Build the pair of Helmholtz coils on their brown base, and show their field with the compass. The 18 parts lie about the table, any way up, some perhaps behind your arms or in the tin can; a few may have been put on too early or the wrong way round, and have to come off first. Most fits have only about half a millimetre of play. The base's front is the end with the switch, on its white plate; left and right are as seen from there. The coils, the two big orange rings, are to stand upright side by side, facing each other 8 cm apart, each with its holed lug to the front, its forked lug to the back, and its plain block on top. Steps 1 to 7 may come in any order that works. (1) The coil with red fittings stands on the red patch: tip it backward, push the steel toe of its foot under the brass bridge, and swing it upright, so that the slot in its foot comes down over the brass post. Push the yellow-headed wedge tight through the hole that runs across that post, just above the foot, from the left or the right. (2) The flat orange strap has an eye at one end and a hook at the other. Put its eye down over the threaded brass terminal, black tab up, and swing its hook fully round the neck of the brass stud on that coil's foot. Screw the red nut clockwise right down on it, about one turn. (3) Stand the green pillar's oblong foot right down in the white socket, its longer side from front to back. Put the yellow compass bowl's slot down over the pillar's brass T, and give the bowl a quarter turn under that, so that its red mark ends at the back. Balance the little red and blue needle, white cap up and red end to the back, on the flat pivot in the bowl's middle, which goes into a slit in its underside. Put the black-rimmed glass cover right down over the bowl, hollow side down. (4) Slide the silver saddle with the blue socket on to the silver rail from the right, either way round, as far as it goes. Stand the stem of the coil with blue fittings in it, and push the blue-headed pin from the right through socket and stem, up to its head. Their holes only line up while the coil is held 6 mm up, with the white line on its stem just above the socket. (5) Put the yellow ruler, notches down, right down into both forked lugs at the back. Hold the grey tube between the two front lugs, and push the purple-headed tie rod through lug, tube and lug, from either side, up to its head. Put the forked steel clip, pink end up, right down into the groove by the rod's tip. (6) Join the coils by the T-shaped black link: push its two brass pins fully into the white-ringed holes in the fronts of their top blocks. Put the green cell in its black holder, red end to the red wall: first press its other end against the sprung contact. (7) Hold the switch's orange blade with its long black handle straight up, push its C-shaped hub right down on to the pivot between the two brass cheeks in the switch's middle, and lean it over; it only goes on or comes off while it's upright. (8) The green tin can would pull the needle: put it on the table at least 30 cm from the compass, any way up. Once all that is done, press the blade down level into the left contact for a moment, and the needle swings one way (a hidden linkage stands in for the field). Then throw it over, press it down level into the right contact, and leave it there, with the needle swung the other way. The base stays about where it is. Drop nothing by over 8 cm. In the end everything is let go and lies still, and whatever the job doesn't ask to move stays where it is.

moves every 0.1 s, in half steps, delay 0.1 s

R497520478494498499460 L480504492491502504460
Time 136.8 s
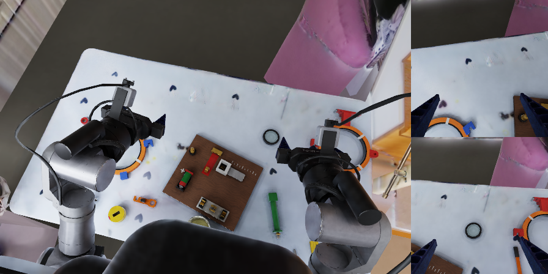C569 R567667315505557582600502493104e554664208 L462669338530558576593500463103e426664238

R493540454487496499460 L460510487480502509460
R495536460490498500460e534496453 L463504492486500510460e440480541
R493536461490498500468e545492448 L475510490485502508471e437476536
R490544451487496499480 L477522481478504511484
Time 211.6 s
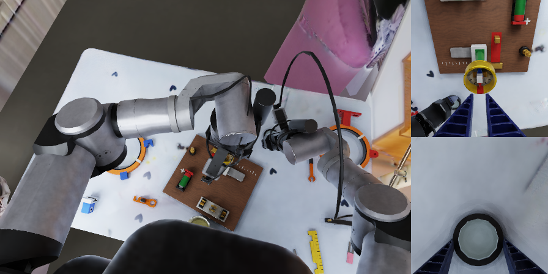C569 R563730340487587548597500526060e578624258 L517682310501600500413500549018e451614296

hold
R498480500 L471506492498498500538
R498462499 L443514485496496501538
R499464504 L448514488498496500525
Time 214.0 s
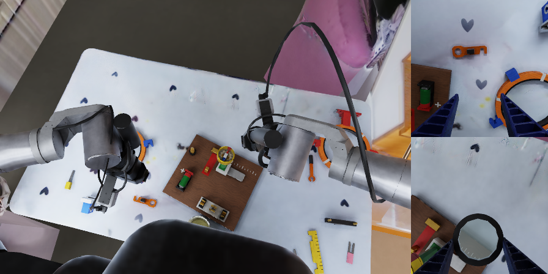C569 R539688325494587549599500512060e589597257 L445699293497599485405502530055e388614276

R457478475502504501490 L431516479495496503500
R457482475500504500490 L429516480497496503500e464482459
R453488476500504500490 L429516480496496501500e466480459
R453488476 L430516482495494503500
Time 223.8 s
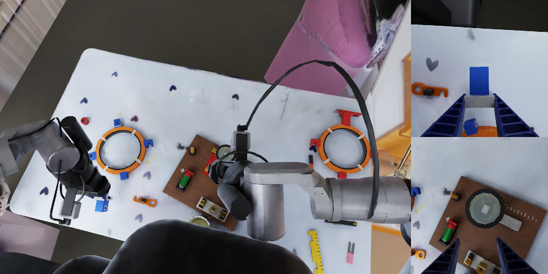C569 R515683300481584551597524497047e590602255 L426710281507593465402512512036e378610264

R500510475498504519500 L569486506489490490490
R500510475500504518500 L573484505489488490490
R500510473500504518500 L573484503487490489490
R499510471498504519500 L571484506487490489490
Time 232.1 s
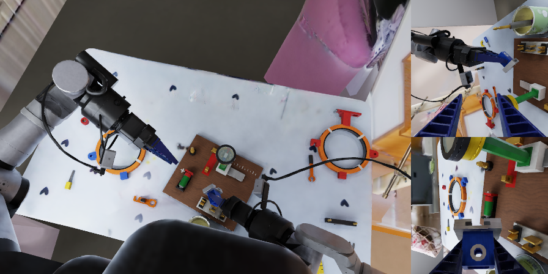C569 R507698283438553558554582484034e604629213 L482660295570547446466588533046e396627277

L486488510531510482500e479486491
L486490511533510484500e479486491
L486492510532510486500
L488492511531510484500
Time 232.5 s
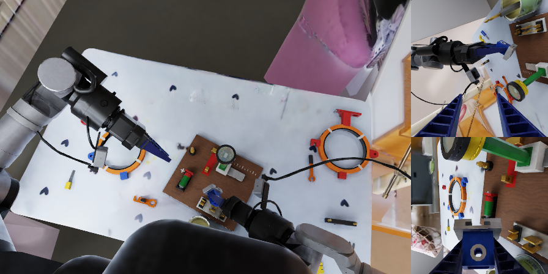C569 R507698283438553558554582484034e604629213 L479657297571551452480581555046e393626275

L488494511531510484500
L488496511534510486500
L491496513534512488500
L491496513535512490500
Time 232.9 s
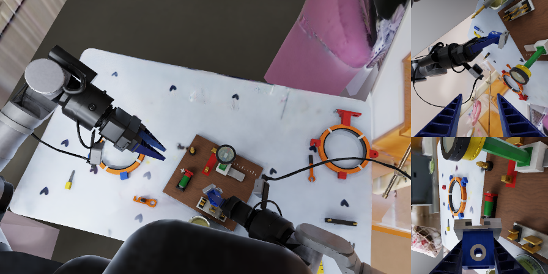C569 R507698283438553558554582484034e604629213 L477656300573554458494567574046e391626272

L491498513533510490500
L490500511531510491500
L492502510527510494500
R507506504491508504490 L497500505516504496500
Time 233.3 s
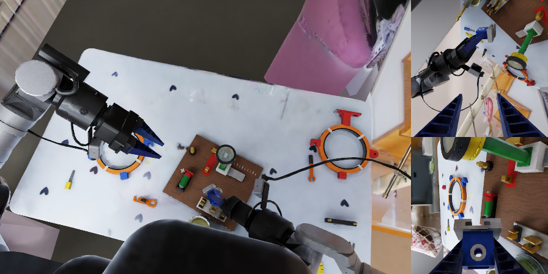C569 R507698283438553558554582484034e604629213 L475656302574557464504549587046e389626271

R516510508483516508490
R524516513479522507490
R527520510475524508490
R527520510473524508490
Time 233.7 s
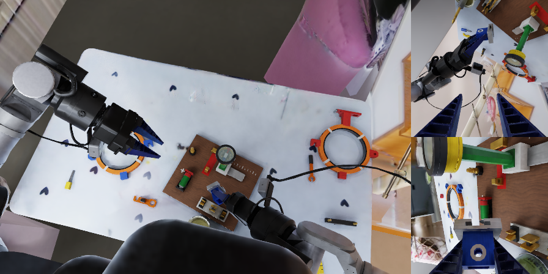C569 R511700285442557558545582464034e604629214 L475656302574558466504547588046e389626270

R528520514473524508490
R528518516475524508490
R528518514475524508490
R528518514475524508490
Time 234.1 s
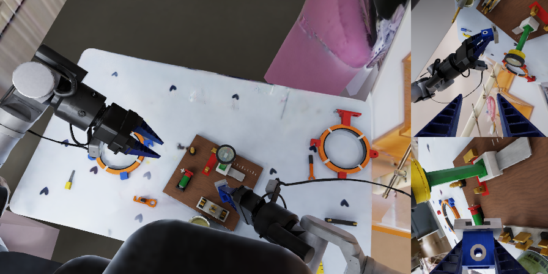C569 R516704287448565556531575442034e604628215 L475656302574558466504547588046e389626270

R528518516475524508490
R528518516475522508490
R528518514475522508490
R530518513473524508490
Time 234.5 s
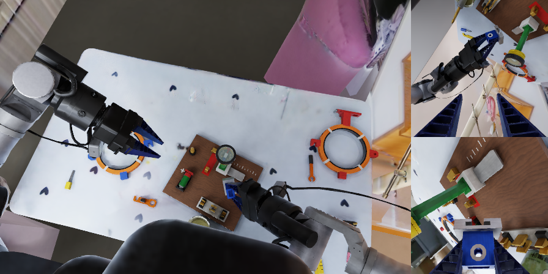C569 R521707290452571551514564425034e605626219 L475656302574558466504547588046e389626270

R529520511473524508490
R530518513475524508490
R529520511475524508490
R530520513475524508490
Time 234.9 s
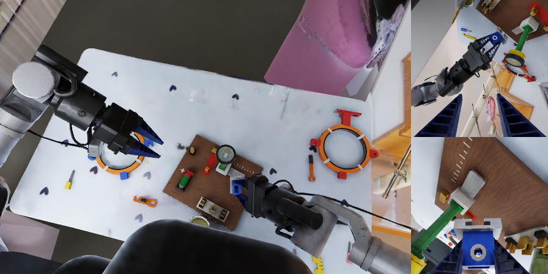C569 R526710292455577545495549413034e605623223 L475656302574558466504547588046e389626270

R530520513473524508490
R528518514473524508490
R528518514475522508490
R528520514475522508490
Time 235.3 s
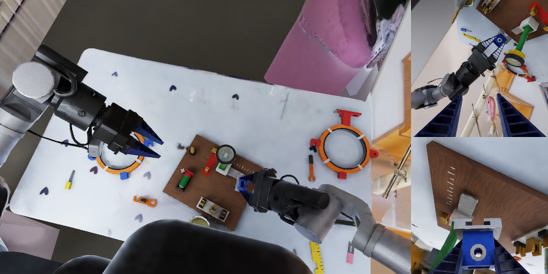C569 R531713294457582537477530407034e604621227 L475656302574558466504547588046e389626270

R528520514475522508490e493504514
R518512508484514504490e495508503
R516510506488512503490
R515514503485514506490
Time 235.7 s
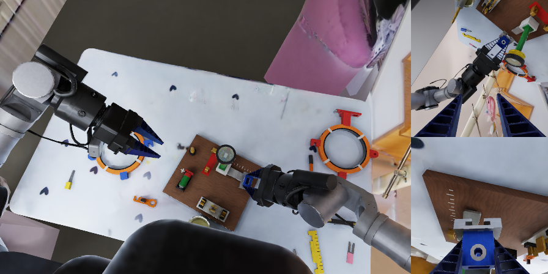C569 R535716296457585531465516408034e603621230 L475656302574558466504547588046e389626270

R516512506486514503490
R512508507490510502490
R510506506491508504490
R512508505490508502490
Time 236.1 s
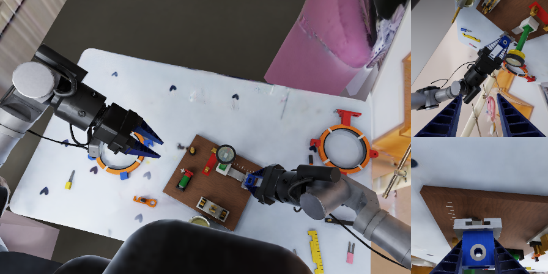C569 R537717297456586527457507410034e602622231 L475656302574558466504547588046e389626270

R512508505490508502490
R510506506491508504490
R509506504494506501490
R504504501
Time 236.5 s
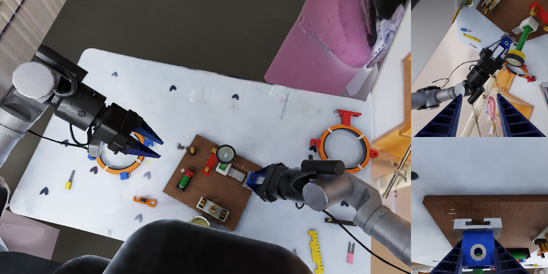C569 R539718299456586525452501412034e602622232 L475656302574558466504547588046e389626270

hold
hold
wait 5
R500506500
R500512500
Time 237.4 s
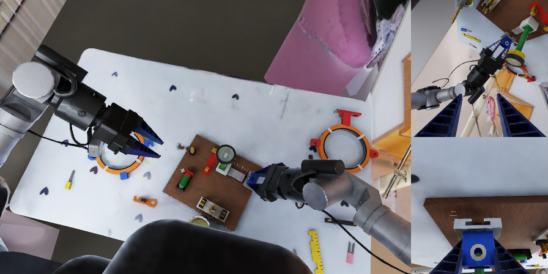C569 R539719299456586525452501412034e601623232 L475656302574558466504547588046e389626270

R500514500
R500510498
R500510498
R500514498
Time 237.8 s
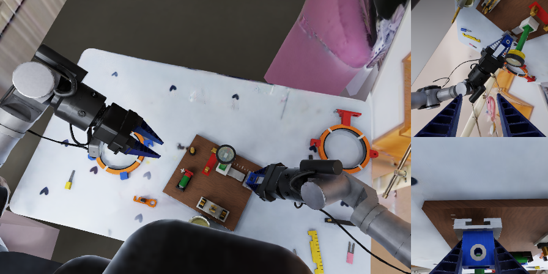C569 R539720299456586525452501412034e601624232 L475656302574558466504547588046e389626270

R500514498
R501512498
R501510498
R501510498
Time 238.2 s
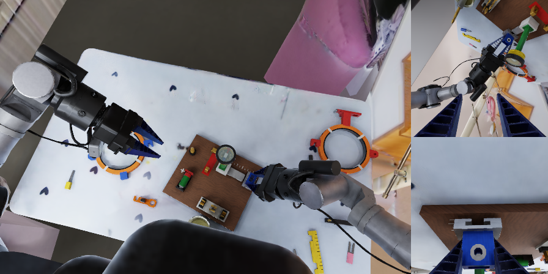C569 R539723299456587525452501412034e600625233 L475656302574558466504547588046e389626270

R500510498
R501508498
R500500500
R500500500
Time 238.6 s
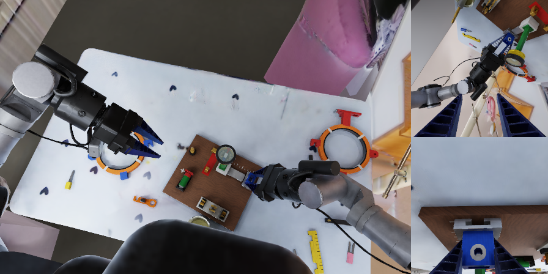C569 R538723299456586525452501412034e599626233 L475656302574558466504547588046e389626270

hold
hold
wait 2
R497500503
R493500504
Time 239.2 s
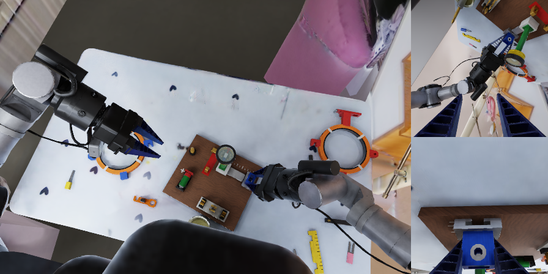C569 R538723299456587525452501412034e599626233 L475656302574558466504547588046e389626270

R490500502
R492500500
R494500499
R494500501
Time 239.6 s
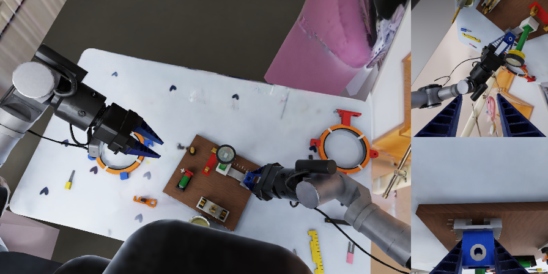C569 R537723300456587525452501412034e599626234 L475656302574558466504547588046e389626270

R495500503
R495500503
R493500504
R491500506
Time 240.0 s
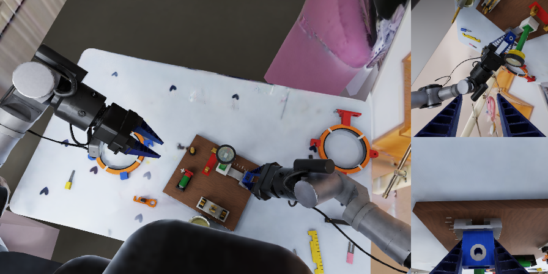C569 R535723300456587525452501412034e598626235 L475656302574558466504547588046e389626270

R493500504
hold
hold
hold
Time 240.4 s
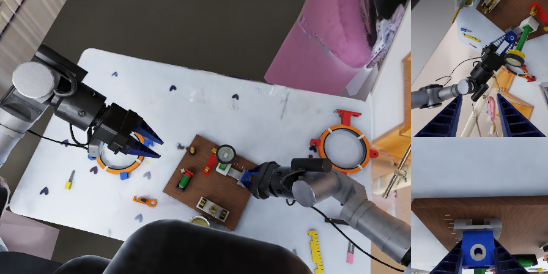C569 R535723301456587525452501412034e598626235 L475656302574558466504547588046e389626270

hold
R495500503
R491500504
R489500505
R489500507
R489500507
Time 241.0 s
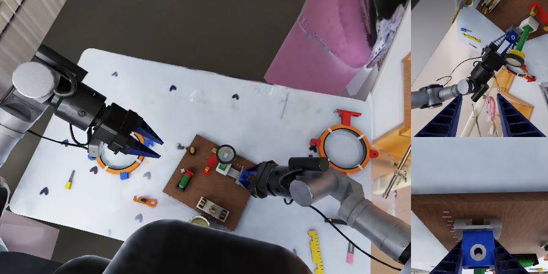C569 R533723302456586525452501412034e597627236 L475656302574558466504547588046e389626270

R489500507
R491500506
R489500505
R491500504
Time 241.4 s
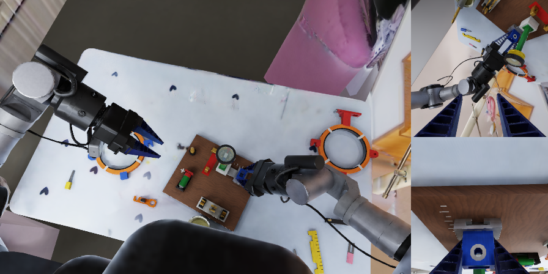C569 R530723303456587525452501412034e596627238 L475656302574558466504547588046e389626270

R489500507
R489500507
R489500507
R491500506
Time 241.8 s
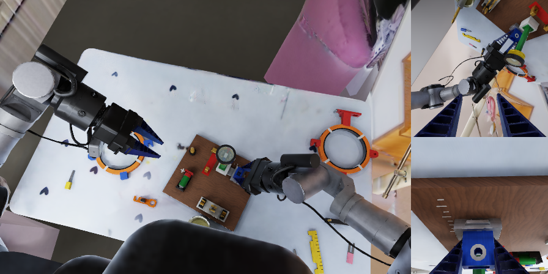C569 R528723304456586525452501412034e594628239 L475656302574558466504547588046e389626270

R491500506
R491500506
R489500507
R489500507
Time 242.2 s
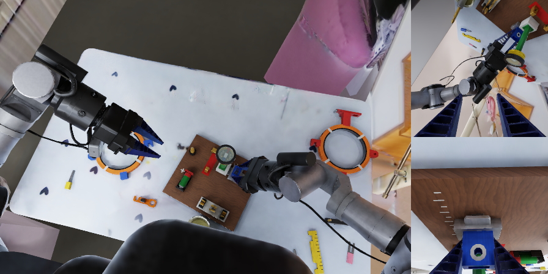C569 R526723305456586525452501412034e593628240 L475656302574558466504547588046e389626270

R491500504
R493500504
R493500504
R493500504
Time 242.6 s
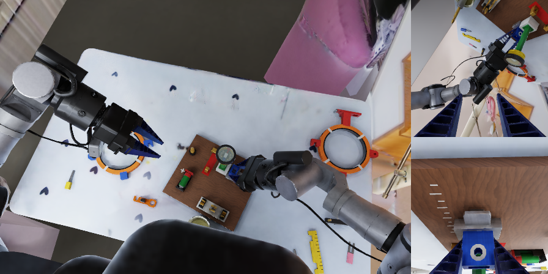C569 R525723306457587524452501412034e592628242 L475656302574558466504547588046e389626270

R489498507
R500500500
R500500500500500500490
hold
